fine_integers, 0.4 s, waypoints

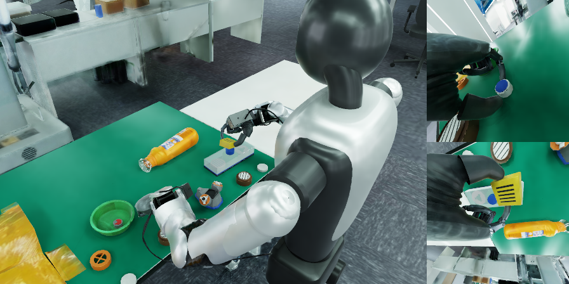R 444 -171 157, -6 57 -82, 99 10 0, 45, tips 47 116 106, 39 148 136, 23 110 67, 1 114 69, -21 114 67. L 475 173 16, 0 0 -100, -98 -22 0, 35, tips 78 -116 108, 68 -128 136, 47 -101 73, 25 -111 71, 5 -114 70. Camera -179 653 886, 53 -62 -58, -76 -65 0
44372,-17084,15662,-17694,-19574,-5557,4498,4730,11596,10595,3871,14775,13599,2317,11023,6731,70,11403,6859,-2075,11444,6732,47456,17260,1566,-24500,19621,58,3456,7804,-11551,10814,6787,-12831,13642,4688,-10112,7252,2544,-11089,7139,451,-11429,7023

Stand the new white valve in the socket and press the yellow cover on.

44375,-17093,15661,-17703,-19567,-5569,4132,4714,11571,10630,3870,14754,13593,2317,11023,6731,70,11402,6863,-2075,11444,6733,47492,17005,3207,-24499,19645,98,2421,7953,-11904,9815,6755,-12712,13590,4688,-10112,7252,2544,-11089,7141,451,-11429,7023
